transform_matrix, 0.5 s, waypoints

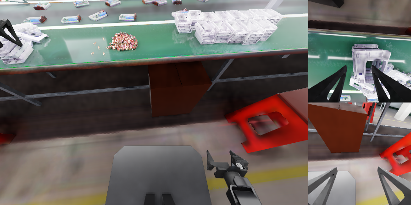R 243 -284 -255, 86 -9 -51, -2 -99 15, 99. L 598 578 55, 4 1 -100, -18 98 0, 60. Base. Camera 219 25 265, 50 0 -87, 0 -100 0
right matrix: 0.513 -0.022 0.858 0.243 0.116 -0.989 -0.095 -0.284 0.850 0.148 -0.505 -0.255; gripper: 0.099
left matrix: -0.983 -0.177 0.040 0.598 -0.177 0.984 0.009 0.578 -0.041 0.002 -0.999 0.055; gripper: 0.060
base: 0.000 0.000 0.000

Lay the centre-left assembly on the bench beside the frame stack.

right matrix: 0.512 -0.021 0.858 0.243 0.116 -0.989 -0.094 -0.284 0.851 0.148 -0.504 -0.255
left matrix: -0.974 -0.218 0.061 0.602 -0.218 0.976 0.010 0.576 -0.061 -0.004 -0.998 0.073; gripper: 0.062
